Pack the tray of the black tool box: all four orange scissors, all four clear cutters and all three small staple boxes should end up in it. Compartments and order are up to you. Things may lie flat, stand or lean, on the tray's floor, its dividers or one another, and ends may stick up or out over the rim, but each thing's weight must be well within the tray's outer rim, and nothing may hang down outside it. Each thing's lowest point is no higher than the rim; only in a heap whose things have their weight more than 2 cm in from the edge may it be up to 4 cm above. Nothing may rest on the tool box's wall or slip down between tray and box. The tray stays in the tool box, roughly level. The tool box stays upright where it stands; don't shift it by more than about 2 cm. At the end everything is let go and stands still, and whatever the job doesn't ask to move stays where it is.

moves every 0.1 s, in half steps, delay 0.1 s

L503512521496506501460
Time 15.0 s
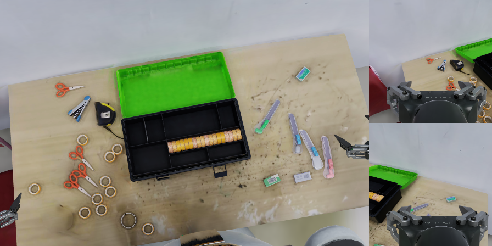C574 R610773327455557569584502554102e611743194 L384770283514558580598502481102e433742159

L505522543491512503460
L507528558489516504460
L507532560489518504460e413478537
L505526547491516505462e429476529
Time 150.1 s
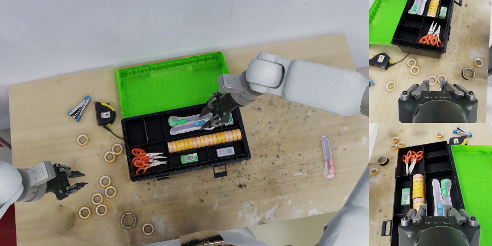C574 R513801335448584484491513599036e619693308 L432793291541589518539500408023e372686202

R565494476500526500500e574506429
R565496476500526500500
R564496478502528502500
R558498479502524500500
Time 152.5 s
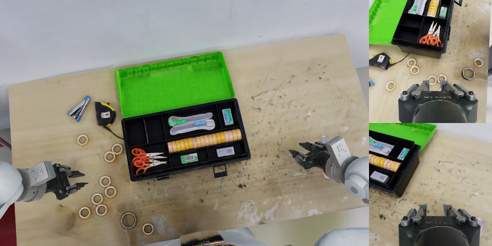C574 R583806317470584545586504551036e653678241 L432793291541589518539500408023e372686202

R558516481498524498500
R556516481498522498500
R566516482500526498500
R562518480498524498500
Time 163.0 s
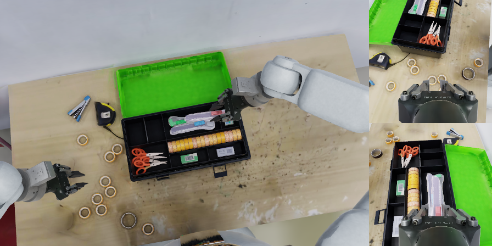C574 R517799339447585492486500599028e626703299 L432793291541589518539500408023e372686202

R453522513500482500490
R470536511500488500490
R479540505498492500490
R482532501500494500490e474526510
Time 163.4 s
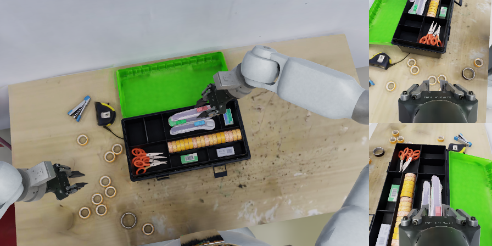C574 R507803342448584486474500597028e616706307 L432793291541589518539500408023e372686202

R490522500e483522503
R492518497
R494518499
R496518497
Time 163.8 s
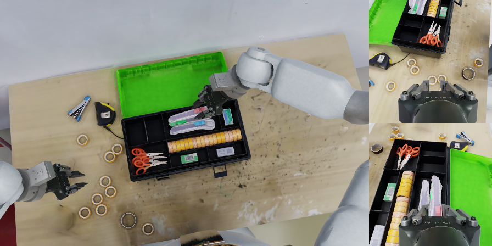C574 R506807343449585486472499596028e613709308 L432793291541589518539500408023e372686202

R496516497
R499516496
R499516496
R499516496
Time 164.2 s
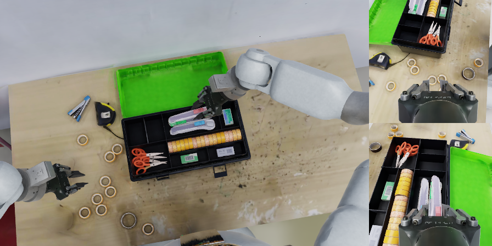C574 R506810343448584486472499596028e613710308 L432793291541589518539500408023e372686202

R497512495
R497508495
R497506495
R499504496
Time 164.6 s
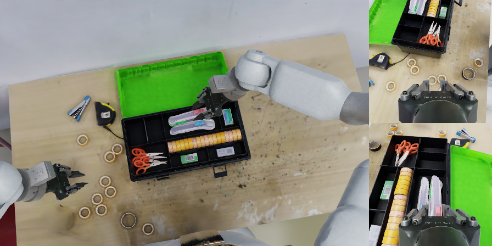C574 R506811343448584486472499596028e612711308 L432793291541589518539500408023e372686202

R499504496
R499504496
R499504496
R499504496
R499504496
R498502498
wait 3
R498500498500498500514
R498500498500498500507
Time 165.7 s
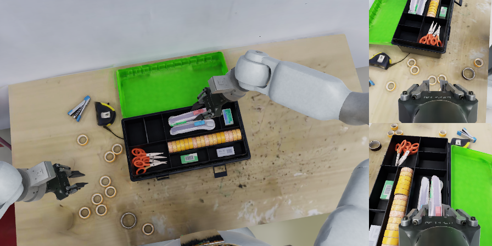C574 R506812343448584485472500596028e612711308 L432793291541589518539500408023e372686202

R500500500
hold
hold
hold
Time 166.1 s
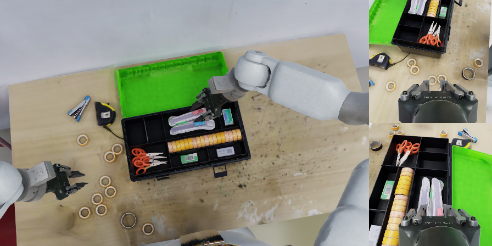C574 R505812342449584485471500596035e612711308 L432793291541589518539500408023e372686202

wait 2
R500476500
R500452500
R524436504499502504500
R547434508497502508500
R567462509497502508500
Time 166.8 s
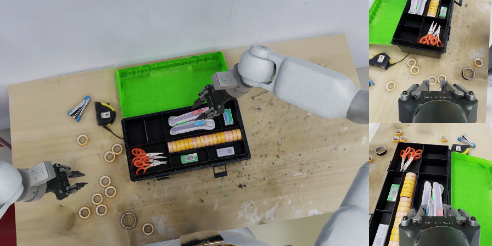C574 R508803342447584484471500596035e616707307 L432793291541589518539500408023e372686202

R569486509499500508500
R570498505499502508500e543506458
R572502505497504508500e541510458
R574502506497502508500
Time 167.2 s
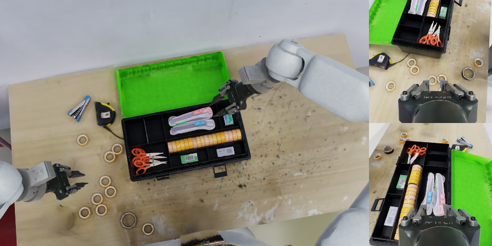C574 R520799343443581483470499596035e624705300 L432793291541589518539500408023e372686202

R573500510497502508500
R573500510497504508500
R576502508497504508500
R574502508497502508500
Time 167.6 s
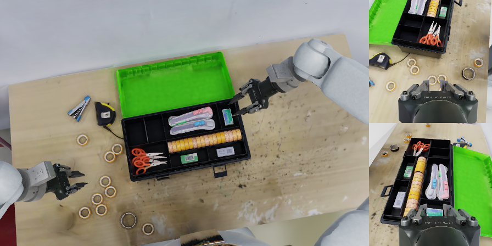C574 R536799344438576481470500595035e631705293 L432793291541589518539500408023e372686202

R573496510497502506500e521506469
R571492509499504506500e519506471
R563492510499504506500
R544496505
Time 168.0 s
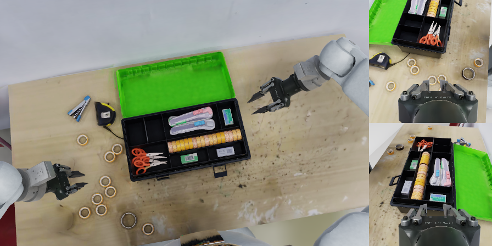C574 R549798345434573480470500595035e635705288 L432793291541589518539500408023e372686202

R534492505500502502500
R530486503
R530486505
R521486505
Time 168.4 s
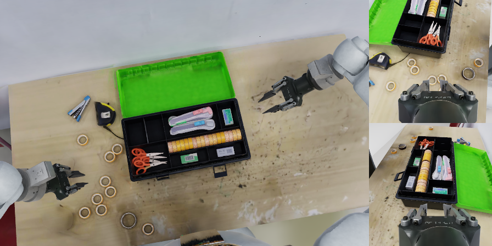C574 R557797345433572479471500596035e637704286 L432793291541589518539500408023e372686202

R517488505500502502500
R515490504
R515492504
R514492504
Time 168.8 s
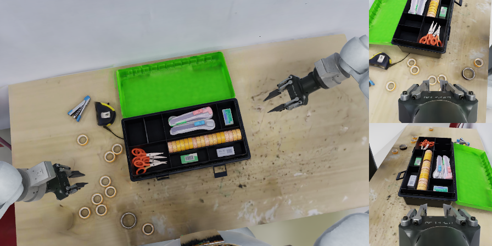C574 R560795345433571479471501596035e638703285 L432793291541589518539500408023e372686202

R511492506
R512490504
R510492504
R506494503
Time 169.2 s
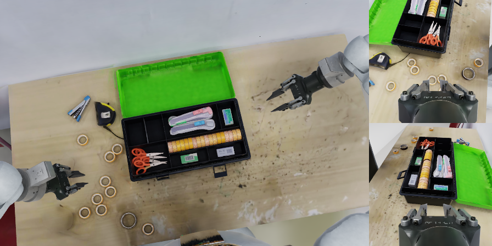C574 R562794346433571479471501596035e638702285 L432793291541589518539500408023e372686202

R502496502
R502496502
R502496502
R502496502
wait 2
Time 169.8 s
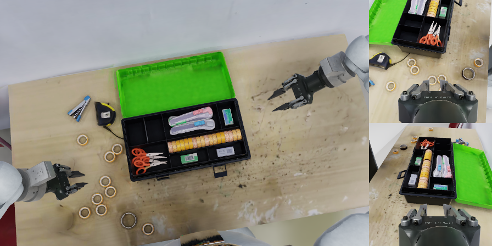C574 R563794346433571480471500596035e638702284 L432793291541589518539500408023e372686202

hold
hold
hold
hold
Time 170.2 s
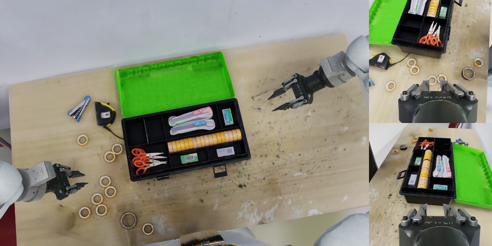C574 R563793346433571480472500596035e638702284 L432793291541589518539500408023e372686202

hold
hold
hold
hold
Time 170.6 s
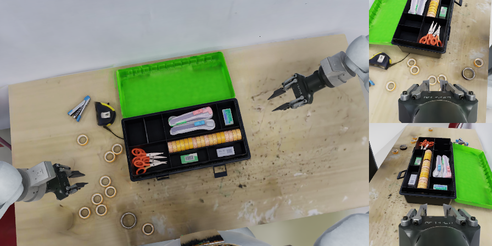C574 R563793346433571480472500596035e638702284 L432793291541589518539500408023e372686202

hold
hold
hold
hold
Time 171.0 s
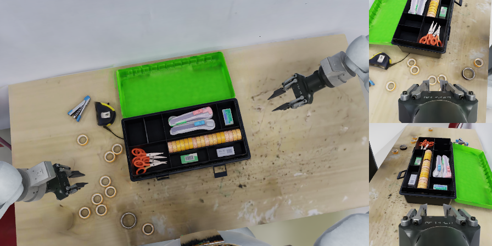C574 R563793346433571480472500596035e638702284 L432793291541589518539500408023e372686202

done
